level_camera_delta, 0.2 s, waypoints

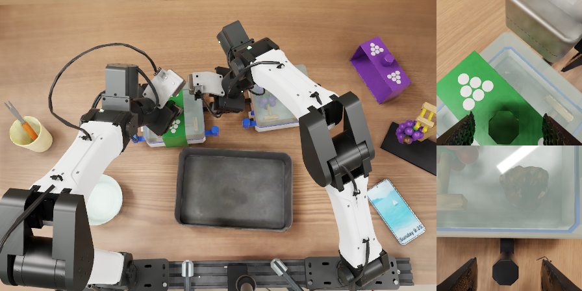R -17 851 379, -46 88 -5, -9 1 100, 45. L -118 788 348, 41 77 49, 76 0 -65, 53. Camera 902, -1 95 30, 100 1 0

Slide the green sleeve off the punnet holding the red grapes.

R498511497499500499499 L499512504497498500501
